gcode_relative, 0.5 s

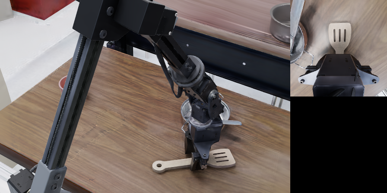R 299 -62 15, 0 0 -100, -73 -68 0, 37. Camera -173 -265 589, 64 42 -64, 55 -83 0

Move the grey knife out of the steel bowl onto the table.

G91 G1 X4.4 Y-0.6 Z27.4 A-1.1 B-0.5 C-2.4 S37.3
